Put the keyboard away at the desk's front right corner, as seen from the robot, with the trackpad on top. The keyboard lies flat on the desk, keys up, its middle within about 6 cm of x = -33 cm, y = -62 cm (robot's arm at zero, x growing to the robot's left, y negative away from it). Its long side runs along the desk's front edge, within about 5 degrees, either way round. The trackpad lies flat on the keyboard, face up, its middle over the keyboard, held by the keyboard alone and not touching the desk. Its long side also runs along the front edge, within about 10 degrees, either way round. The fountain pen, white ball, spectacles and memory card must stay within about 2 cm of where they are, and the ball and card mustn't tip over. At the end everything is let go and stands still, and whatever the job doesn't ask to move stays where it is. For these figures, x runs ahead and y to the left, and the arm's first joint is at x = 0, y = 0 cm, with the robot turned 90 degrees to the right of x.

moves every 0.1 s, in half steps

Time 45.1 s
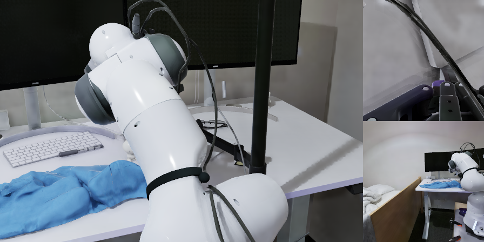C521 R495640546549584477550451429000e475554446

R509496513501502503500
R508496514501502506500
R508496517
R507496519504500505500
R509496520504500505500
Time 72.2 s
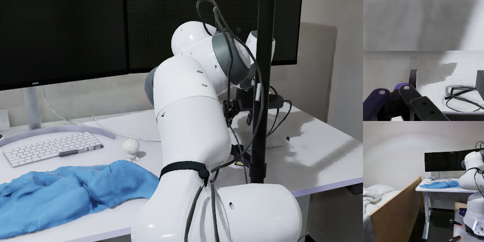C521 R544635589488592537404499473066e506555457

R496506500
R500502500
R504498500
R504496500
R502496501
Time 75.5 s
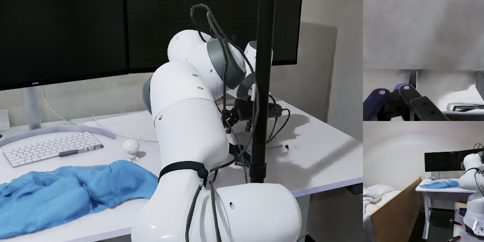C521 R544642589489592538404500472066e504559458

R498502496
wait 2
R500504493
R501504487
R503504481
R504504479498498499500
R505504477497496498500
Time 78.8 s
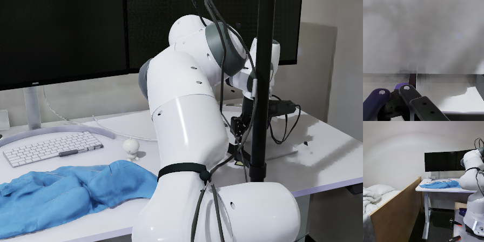C521 R549643568491598517411500454066e503550453

R530500467488508492500
R528500468488510492500
R527498469488510492500
R527498469490510494500
R523498475490510494500
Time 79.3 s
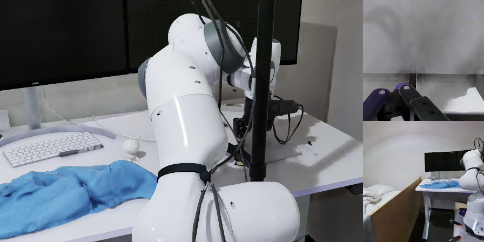C521 R551643565493599514411500454066e502549453

R523498479492510495500
R520498484493510496500
R517498487495510497500
R517496487495510497500
R516498489495510497500
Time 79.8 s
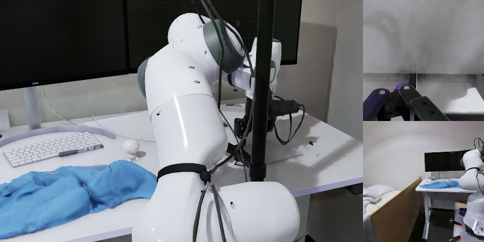C521 R552643563493599512411499455066e502549452

R515498491495508497500
R513498494497508498500
R512498496497506498500
R510498499498506496500
R506498502
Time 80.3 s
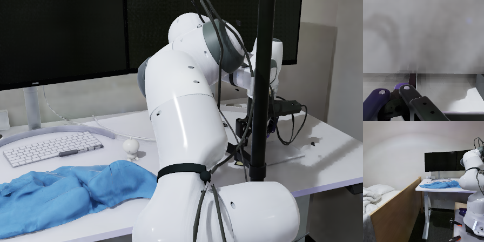C521 R554643562494599510409499458066e502549452

R504498505
R500498507
R500496507
R500496507
R499496509
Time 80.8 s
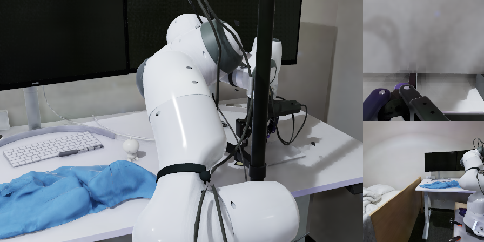C521 R554643561495599510409500459066e501549452

R499496509
R499496509
R499496509
R501498503
R501500498502496501500
R503500492500498500500
R505502489
R506502483498498499500
R509502478497498498500
R510502473495500497500
R510502469
R510504466494502498500
R510504466493502500500
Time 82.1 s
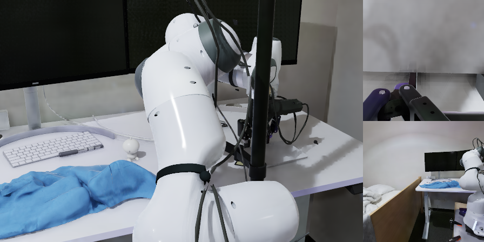C521 R556643559498600508409502459066e501549452

R508504465493502500500
R506504464493502500500
R506502461493504500500
R506502461492504502500
R504502460492504502500
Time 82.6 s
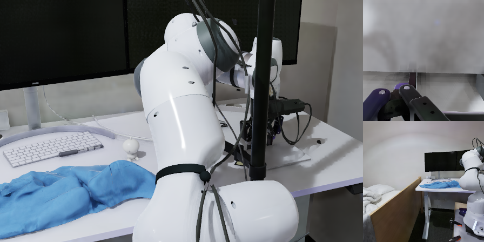C521 R558643557500600505408502460066e500549452

R504502460493504503500
R503502457492504502500
R503502457492502502500
R503502454492504502500
R504502453492504502500
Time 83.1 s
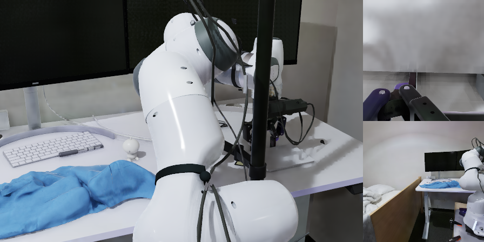C521 R560643553502600502408503461066e500548452

R503502450491504504500
R504502448491504504500
R504502446491504504500
R505502444489504502500
R503502440489504502500
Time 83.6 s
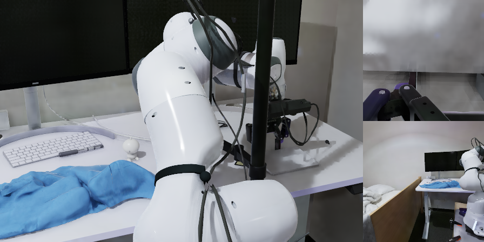C521 R563643548504600498407503463066e499548451

R503502440489504502500
R501502439489502502500
R499502438489502502500
R496502438488502504500
R495502437490502505500
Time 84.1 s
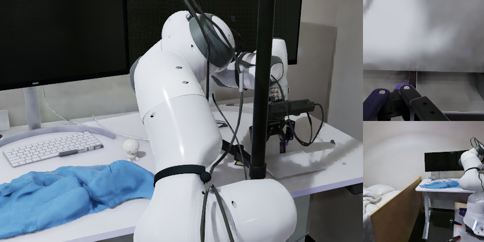C521 R566643542507599492407503464066e498547450

R495502437490502505500
R493502436491502504500
R492502438491502504500
R490502441492502505500
R488502448492500505500
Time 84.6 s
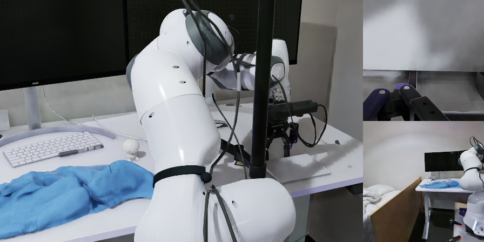C521 R567642535509599487406504465066e496545449

R486502458494500506500
R487502461496500507500
R488500459496502507500
R489500458494502506500
R489500458494502506500
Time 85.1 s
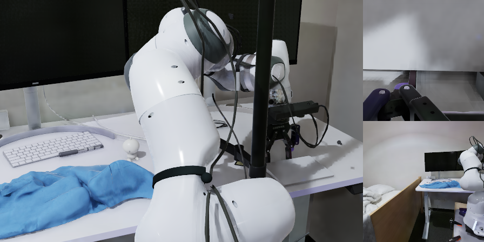C521 R568642532510598484406504465066e496544448

R488500464496500507500
R486500470497500508500
R484500473497500508500
R484500476497500508500
R484500476499500509500
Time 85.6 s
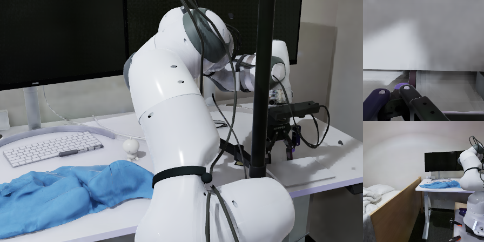C521 R568642531510598483406503465066e495544447

R483500478499500509500
R484500480500500507500
R487500487
R489498495
R494498501
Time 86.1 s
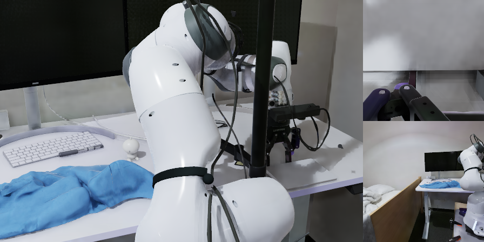C521 R566643527507598482406500466066e496542446

R498498506
R502498508
R504500509
R505500510
R505500510
R506500509
R506500509
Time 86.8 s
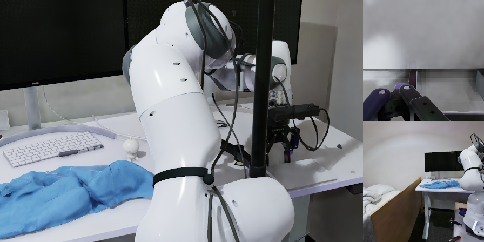C521 R566642527506598482406500465066e496541445

R506500506
R504500505
R502500504
R502500504
R503502499
R504502493500496500500
R505502489498496499500
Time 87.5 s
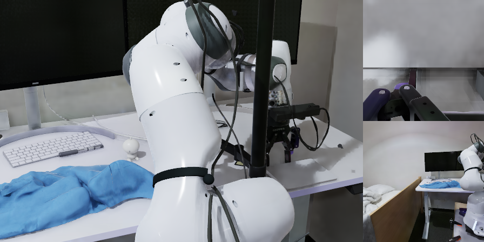C521 R566642528507598483407500464066e496541445

R505502482497496498500
R505502477494498498500
R505504473494498498500
R505502470494500498500
R504502467492500497500
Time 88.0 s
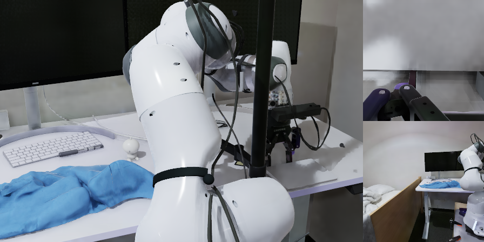C521 R567642526508598482407501463066e496541445

R505502463492500497500
R504502460489502498500
R503500457489502498500
R503500454489502498500
R503498454489502498500
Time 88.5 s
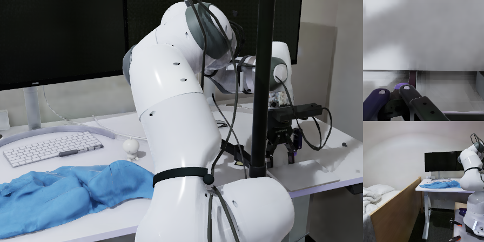C521 R568643525510597479408501462066e496541445

R502498452489502498500
R502498449491502499500
R500498448491504499500
R500498448491504499500
R500498448490502501500
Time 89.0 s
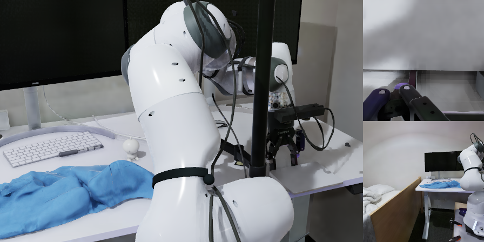C521 R570642521511597477408502462066e495540444

R498498451492502502500
R496498457493502500500
R495498463493502500500
R493498467494502501500
R493498470494504501500
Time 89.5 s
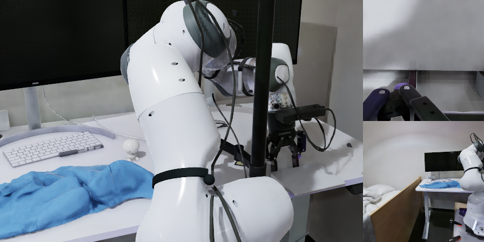C521 R570642519511596476408501462066e495540444

R493498470494504501500
R494498472
R494498480
R495498490
R497496498
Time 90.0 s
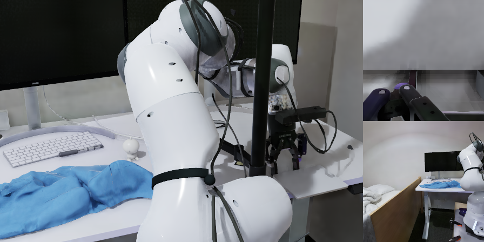C521 R569643515511596473407500463066e494539443

R499496502
R500496504
R501496506
R501496506
R501496506
R501496506
R501498506
R501498506
R501498506
R501500506
R497476512
R493454519
R475444539506500502494
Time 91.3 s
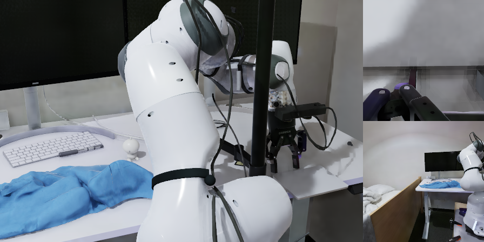C521 R569639516511596474407500463065e494538442

R460442555511502505494
R450452560516502505500
R444462566517504506500
R436472571518504509500
R432478578520506510500
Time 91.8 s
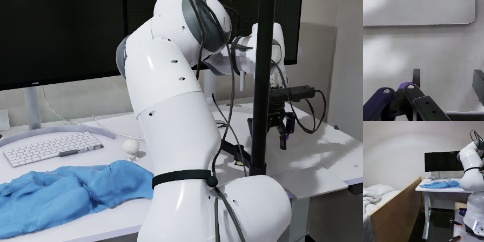C521 R561629527508598483406502465060e494536440

R446486563515504510500
R441488562516504508500
R434488562516504508500
R424486570516502508500
R437492557515502507500
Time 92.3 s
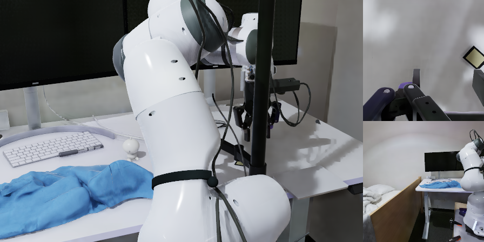C521 R551625537505599491405502467060e493536439

R434494555514500504500
R430494555512500503500
R418492559513500501500
R435496551512500503500
R428498547510498499500
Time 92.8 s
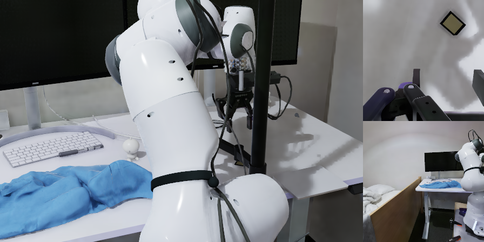C521 R539621545504600496405503468060e490536438

R424500544510498499500
R413500547508498498500
R428504539507498497500
R424504537505496496500
R424504534504496493500
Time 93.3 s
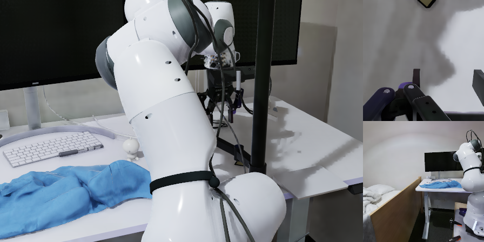C521 R525618550505600499406504467060e486536437

R415504536503496492500
R430508532501496491500
R428510528499494490500
R425510526499494490500
R416508525499494490500
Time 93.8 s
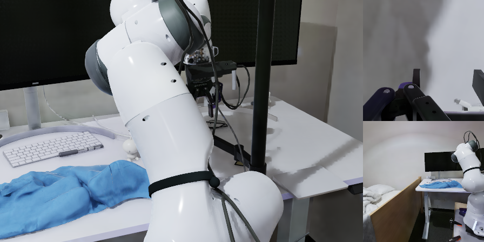C521 R510616554507600502407507465060e482537435

R431510520498496492500
R427510518500496493500
R424510516502494494500
R413508514502494497500
R434510510500494496500
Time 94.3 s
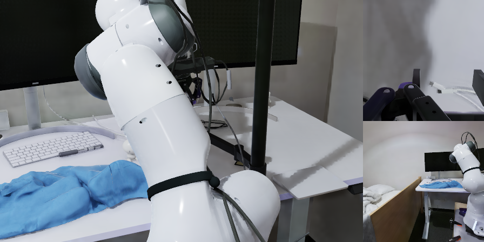C521 R495613556508600504407509463060e478538434

R429510507501494498500
R424510504503494499500
R412508501503494502500
R423508501503494502500
R418506498506494506500
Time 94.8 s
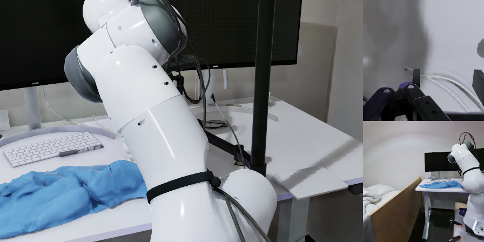C521 R482612555508599506408510461060e475538431

R415502496508494510500
R404500494511492512500
R417504492509494513500
R413506487509494513500
R410508485509494515500
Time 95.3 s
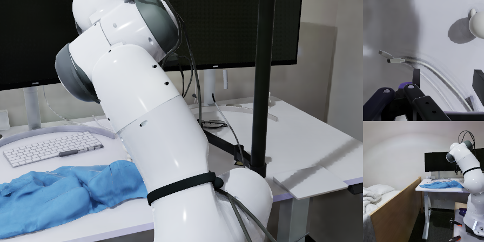C521 R468608554504599511409509458060e473536427

R401508484511492516500
R417512485509494515500
R413510480509494515500
R411510476511494516500
R402506471513492517500
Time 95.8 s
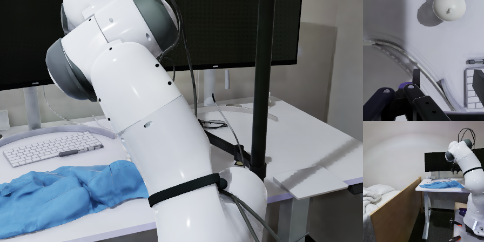C521 R453605552498598517410506456060e471533422

R422510474509494515500
R421508468512494515500
R421506464514494516500
R413504459515494517500
R432508462512494515500
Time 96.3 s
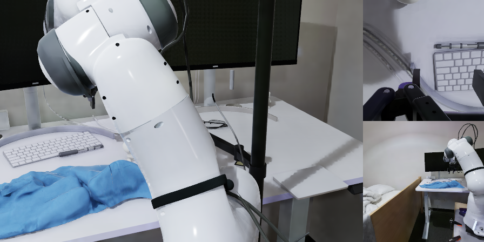C521 R438603547490596525412503453060e471529414

R434506455513496513500
R435504454516496512500
R427502447519494515500
R443506452514494511500
R443504447515494510500
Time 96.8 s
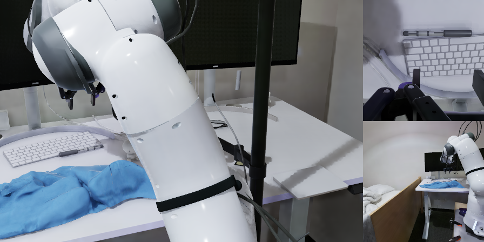C521 R425601540482593533413500451060e473525406

R444502446517494511500
R438498444520494510500
R448500448517494511500
R455502452515496510500
R464502460514496509500
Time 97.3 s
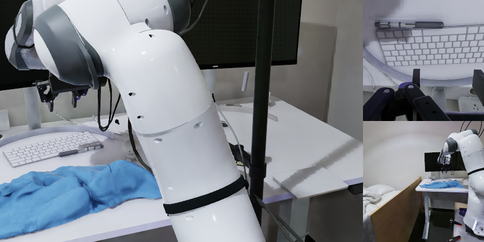C521 R413599532476588542414500450060e476521399

R469500466513496506500
R473500471513496506500
R477498476511496505500
R481500481510496504500
R485498486510496504500
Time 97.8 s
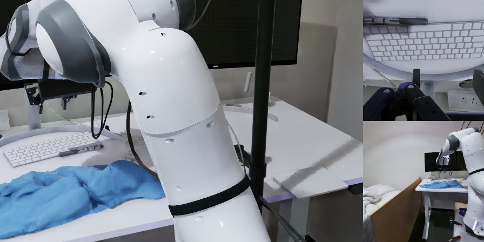C521 R408599527473585545414500449060e478520396

R487498487510496504500
R489498488508498503500
R487498487508498503500
R489498491508498503500
R493498496507498500500
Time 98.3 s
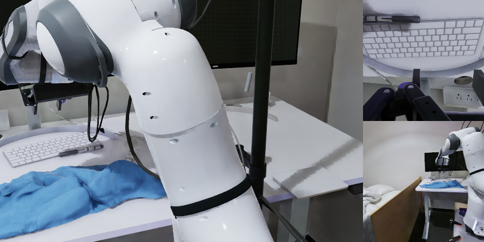C521 R405598525471583547414500448060e479519395

R498498499507498500500
R502498501507498500500
R503498502507498500500
R502500501504498500500
hold
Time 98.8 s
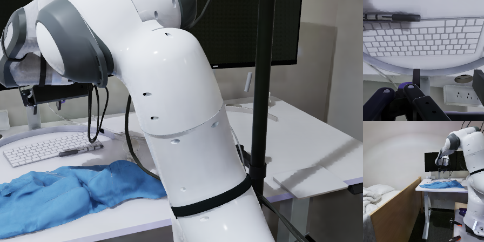C521 R405598525471582549414500448060e479519395

hold
hold
hold
hold
hold
hold
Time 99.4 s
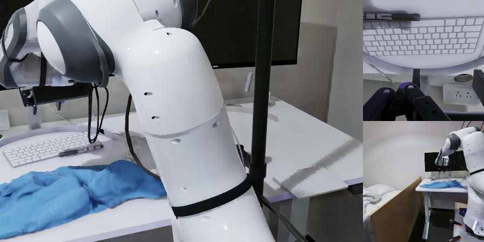C521 R405598525471582549415500448060e479519394

hold
hold
hold
R497510505493514503506
R494518510489528507506
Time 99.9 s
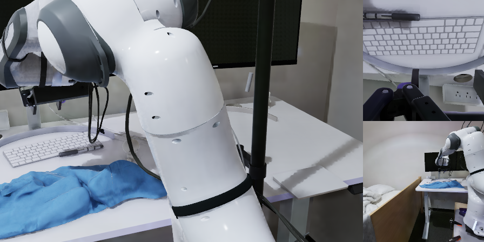C521 R405598524470582549414499449064e479519395

R492528516482540510500
R489534521479548510500
R485536528477554509500
R480538532477556509500
R477540533479556508500
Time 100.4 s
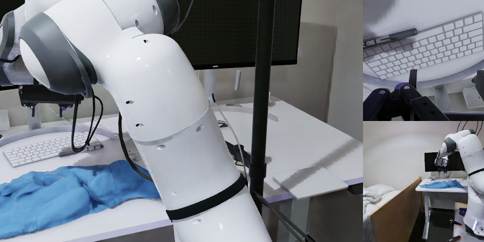C521 R405603526475586545405486473066e472523395

R476544534479556508500
R477546533477558507500
R477548533476558508500
R477548533476556508500
R477550533477556509500
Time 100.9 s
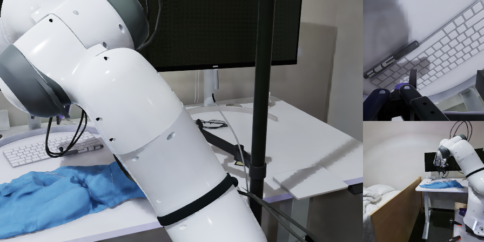C521 R403608529482590539403477507066e462530397

R475552532475556510500
R473556531475556510500
R472562532475556510500
R473568535475556510500
R474578538475556510500
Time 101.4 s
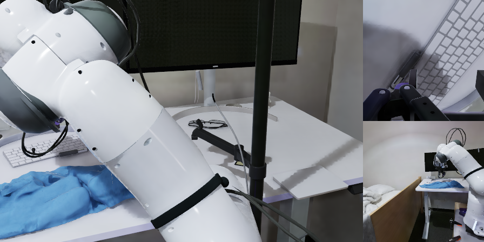C521 R401613533485593532412472539066e455538403

R473588539472556511500
R474594541473552509500
R475594539476548508500
R476588534478540505500
R477580528481534504500
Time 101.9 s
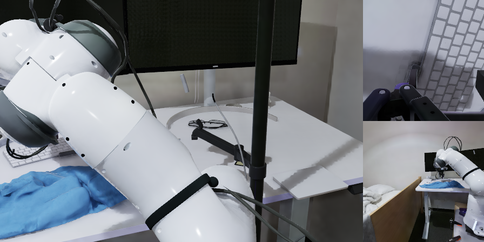C521 R399623539486596526428472564066e451546411

R477574521481530504500
R480568516483526504500
R483564513483522504500
R485562509485520502500
R486560508485518502500
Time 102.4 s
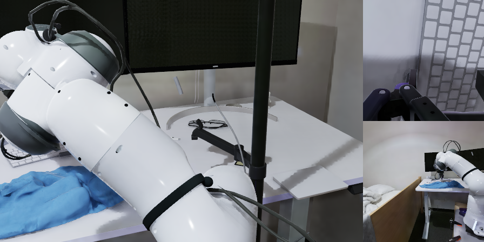C521 R397627543486596523436473572066e449551416

R486562508485518502500
R487560506485516502500
R491558504486514503500
R492554502487512501500
R492550497488510500500
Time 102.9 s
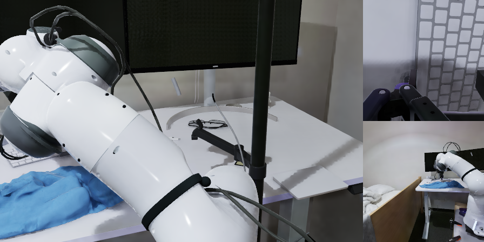C521 R397629544486596522440474576066e449554418

R492548495488508500500
R492548495488508500500
R493548493488508500500
R494542498491506499500
R496530502494504498500
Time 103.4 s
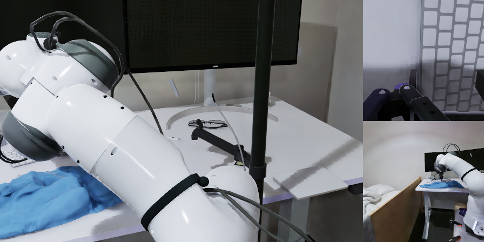C521 R396634543487597518443477579066e449556420

R498514503
hold
R498492499
R498490496
R500494496
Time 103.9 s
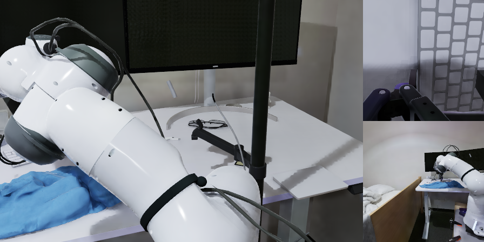C521 R395636544487598518443478579066e448558422

R503496495
R505496496
R505496496
R505498496
R505498496
R505498496
R505498496
R505500496
R503502495
R503502495
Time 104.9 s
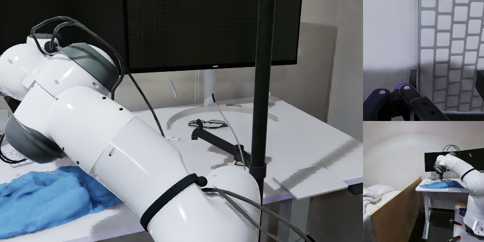C521 R396635544487598517444478580066e449558422

R500502496
R498500496
R498500496
hold
hold
